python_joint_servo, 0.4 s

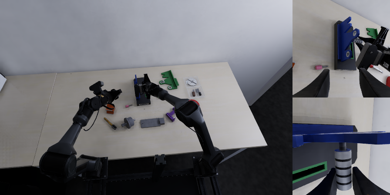R joints 37 134 -101 -34 22 -37, 512 28 94, 68 24 -69, 69 11 72, 18. L joints -11 72 -49 -28 27 -10, 340 190 245, 69 -33 -64, 9 -84 54, 38. Camera -173 20 1005, 54 0 -84, -2 -100 -1
right.servo_j([0.646, 2.337, -1.768, -0.590, 0.386, -0.653])
right.gripper.move(0.018)
left.servo_j([-0.190, 1.262, -0.854, -0.486, 0.463, -0.170])
left.gripper.move(0.038)

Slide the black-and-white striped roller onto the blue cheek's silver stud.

right.servo_j([0.665, 2.353, -1.802, -0.592, 0.407, -0.638])
right.gripper.move(0.000)
